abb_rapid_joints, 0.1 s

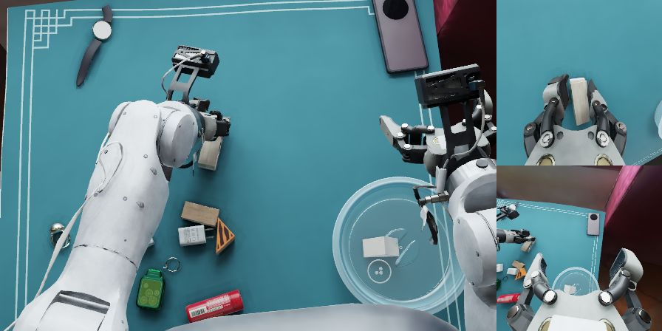R joints -88 -79 93 -127 -78 -4 64, 461 -251 284, 82 10 -56, 14 -99 3, 121. L joints 45 -99 -74 -36 76 -8 -46, 548 39 35, 36 -33 -87, -33 -92 21, 31. Camera 185 6 1092, 25 -2 -97, -7 -100 0
T_ROB_R: MoveAbsJ [-88.4,-78.5,93.4,-127.4,-77.6,-3.7,63.6], vmax, fine, tool0;
T_ROB_R: g_MoveTo 120.6;
T_ROB_L: MoveAbsJ [44.7,-98.6,-74.3,-35.8,75.6,-7.7,-46.1], vmax, fine, tool0;
T_ROB_L: g_MoveTo 30.9;

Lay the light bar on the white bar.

T_ROB_L: MoveAbsJ [44.8,-98.6,-74.3,-35.9,75.6,-7.7,-46.1], vmax, fine, tool0;
T_ROB_L: g_MoveTo 0.0;
